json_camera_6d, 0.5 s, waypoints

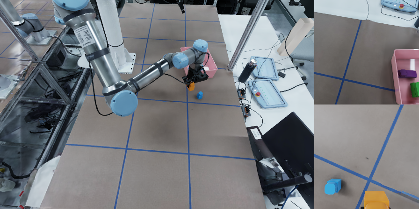R 225 -131 1092, 0 57 82, -95 26 -18, 31. L 205 -766 1313, 42 47 78, 12 82 -56, 87. Camera 1021, 0 -56 -83
{"right": {"position": [0.225, -0.131, 1.092], "rotation": [0.311, 0.783, -0.538, -0.950, 0.256, -0.177], "gripper": 0.031}, "left": {"position": [0.205, -0.766, 1.313], "rotation": [0.898, -0.334, -0.288, 0.124, 0.818, -0.561], "gripper": 0.087}}

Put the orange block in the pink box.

{"right": {"position": [0.345, -0.301, 1.252], "rotation": [0.157, 0.814, -0.560, -0.988, 0.130, -0.088], "gripper": 0.000}, "left": {"position": [0.206, -0.766, 1.313], "rotation": [0.898, -0.333, -0.287, 0.125, 0.819, -0.561], "gripper": 0.087}}
